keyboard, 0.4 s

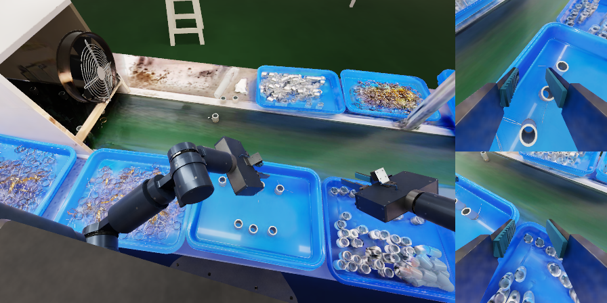R 363 566 264, -28 71 65, 92 0 39, 43. L 113 599 309, 66 70 25, 36 -1 -93, 37. Base. Head 14 57. Camera 675, 1 85 53, 100 -1 0

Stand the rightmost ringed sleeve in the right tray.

R> x1 L> a77 f3 w90 q13 z5
